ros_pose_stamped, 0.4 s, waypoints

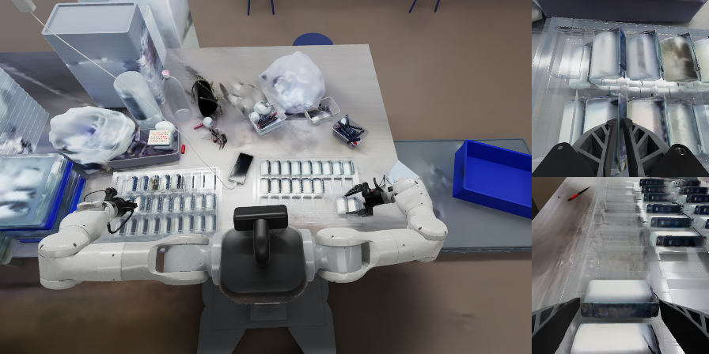R 301 -375 36, 4 77 -64, 100 -4 1, 78. L 324 568 82, 54 -7 -84, 1 -100 9, 6. Camera -164 -14 1232, 46 0 -89, -3 -100 -2
right_pose: {position: {x: 0.3013, y: -0.3748, z: 0.0360}, orientation: {x: -0.652, y: -0.630, z: -0.308, w: 0.290}}
right_gripper: {position: 0.0782}
left_pose: {position: {x: 0.3235, y: 0.5676, z: 0.0822}, orientation: {x: 0.958, y: 0.019, z: 0.283, w: 0.041}}
left_gripper: {position: 0.0060}

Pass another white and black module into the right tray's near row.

right_pose: {position: {x: 0.3002, y: -0.3766, z: 0.0356}, orientation: {x: -0.653, y: -0.629, z: -0.306, w: 0.291}}
right_gripper: {position: 0.0796}
left_pose: {position: {x: 0.3222, y: 0.5656, z: 0.0805}, orientation: {x: 0.959, y: 0.020, z: 0.279, w: 0.043}}
left_gripper: {position: 0.0000}
